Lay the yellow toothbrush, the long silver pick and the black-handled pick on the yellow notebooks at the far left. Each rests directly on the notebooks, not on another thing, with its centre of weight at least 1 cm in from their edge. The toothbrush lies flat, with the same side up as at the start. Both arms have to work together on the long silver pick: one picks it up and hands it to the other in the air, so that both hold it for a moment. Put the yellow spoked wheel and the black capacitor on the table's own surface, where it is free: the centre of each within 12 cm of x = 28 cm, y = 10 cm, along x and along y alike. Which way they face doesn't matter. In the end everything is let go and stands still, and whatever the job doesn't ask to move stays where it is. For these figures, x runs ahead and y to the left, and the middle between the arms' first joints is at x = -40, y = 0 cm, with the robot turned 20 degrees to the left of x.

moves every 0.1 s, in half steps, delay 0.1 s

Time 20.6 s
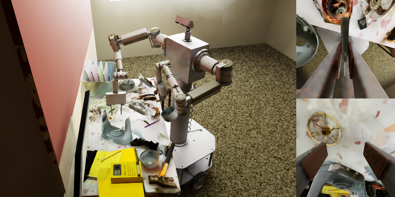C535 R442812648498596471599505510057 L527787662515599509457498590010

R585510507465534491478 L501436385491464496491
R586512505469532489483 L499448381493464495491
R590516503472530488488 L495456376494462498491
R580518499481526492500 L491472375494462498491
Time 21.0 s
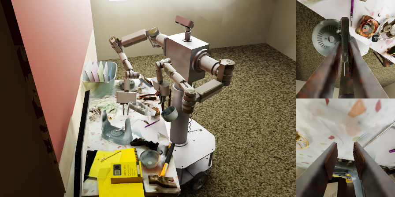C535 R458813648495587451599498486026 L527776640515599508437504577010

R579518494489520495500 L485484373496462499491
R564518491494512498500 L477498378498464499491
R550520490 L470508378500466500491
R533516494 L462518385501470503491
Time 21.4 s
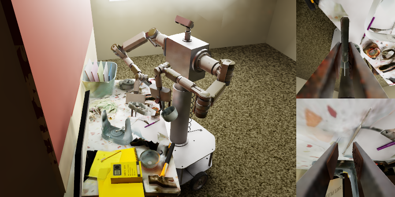C535 R473817646490583445596494474024 L522774610513599509417506555010

R523512494 L456524390502472504491
R514508497 L448532392502472504491
R508504498 L442538393502474504491
L436542398501476506491
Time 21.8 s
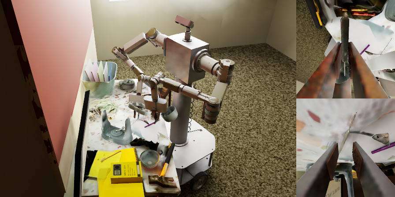C535 R476819645491583445596494474024 L512779589509599512408503539010

L434546405501478506491
L432550408503480507491
L428554410503480507491
L426558416500482507491
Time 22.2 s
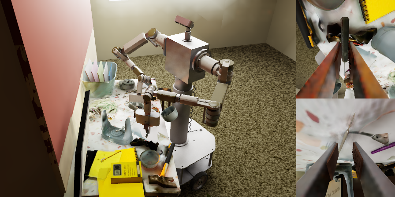C535 R477819645491583445596494474024 L495791566500599515402497522010

L424562419500484507491
L427566429500484507491
L429568430496484509491
L438570446494490508491
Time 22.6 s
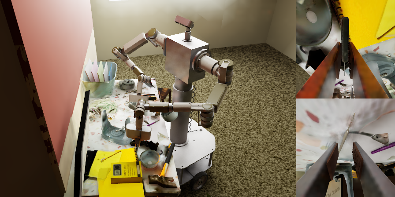C535 R477819645491583445596494474024 L478805549491599513401490510010

L444572455495490507491
L467560477498494503491
L489546495
L497530498
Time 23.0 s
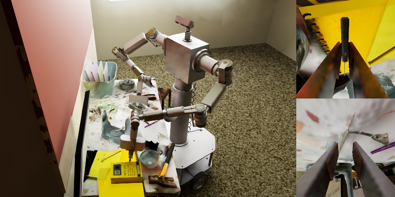C535 R477819645491583445596494474024 L471817543488599510401487506010

L500516500
L499508502500500500519
L499502502500500500519
L500500500500500500509
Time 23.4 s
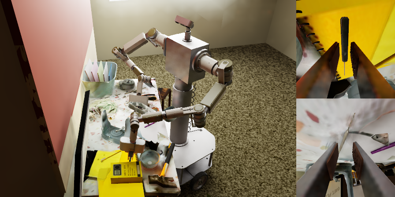C535 R477819645491583445596494474024 L471820543488599511401487506029

hold
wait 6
R500504500
R500508500
R502512501
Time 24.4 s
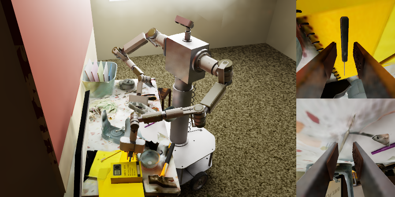C535 R477820645491583445596494474024 L471820543488599511401487506028

R502516501
R500512500
R500508500
R500504500500500500476
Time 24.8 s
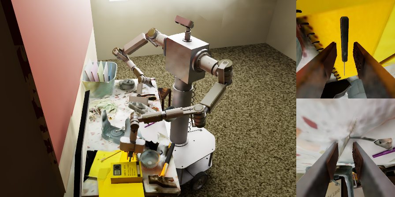C535 R477822645491583445596494474024 L471820543488599511401487506028

R502502501500500500476
R502500501500500500495
hold
hold
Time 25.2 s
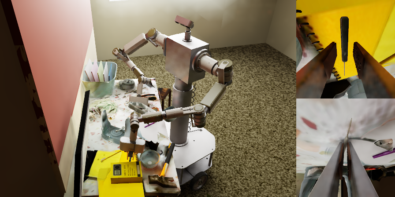C535 R477823645490583445596494474005 L471820543488599511401487506028

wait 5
R491490503 L500482500
R482480505 L502464501
R477474509506494499496 L501438523498516503500
R475472512511488495496 L505416542497530505500
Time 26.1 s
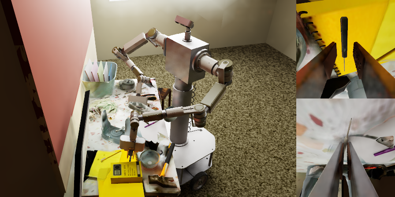C535 R475820647493584447597493476005 L471813545488599510402487511028

R473466518516476494496 L509404562495542507500
R475460526522466493496 L510400577494552508500
R474446535521458495496 L511402583494556508500
R475436544521450495496 L512404586494558508500
